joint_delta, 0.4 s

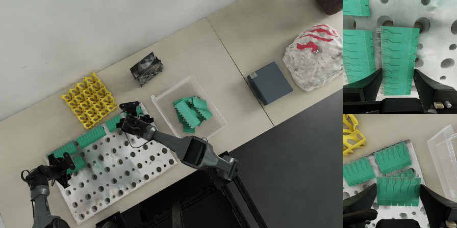R joints 38 121 -98 -8 63 61, 376 -39 101, 17 -2 -99, -34 -94 -4, 82. L joints 11 111 -66 -1 49 99, 344 359 57, 3 0 -100, -100 -4 -3, 59. Camera 194 -121 1111, 13 -8 -99, -48 -88 0

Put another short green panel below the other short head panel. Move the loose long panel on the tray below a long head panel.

R606598382468499408459 L505502494486494514459
